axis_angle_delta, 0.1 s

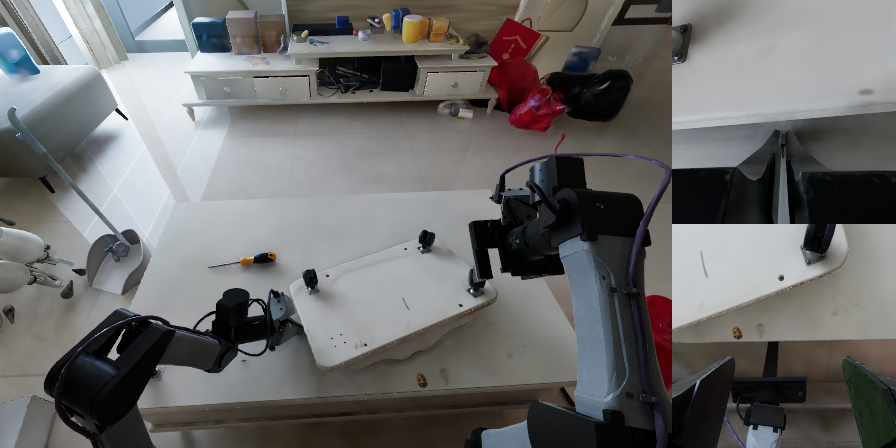R 273 -357 296, 44 -1 -90, -1 -100 1, 87. L 313 51 18, 30 -88 -36, -95 -32 2, 4. Camera -47 -39 800, 68 -2 -73, -5 -100 -1

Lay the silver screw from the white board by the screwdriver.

right position: 0.0 0.0 0.0
left position: 0.2 3.5 3.3; rotation: 0.17 0.11 0.98 5.4; gripper: 0.0
